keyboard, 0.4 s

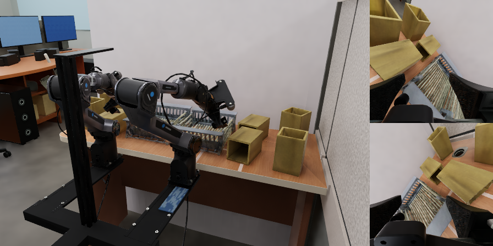R 132 354 1014, 47 58 66, 29 61 -74, 100. L -246 357 1165, 17 59 79, 75 -59 28, 100. Camera 515, 0 36 93, 100 0 0

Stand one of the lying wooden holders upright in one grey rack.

R> d20 r1 w11 i4 e10 j12 L> a5 f1 w21 k8 q9 l11
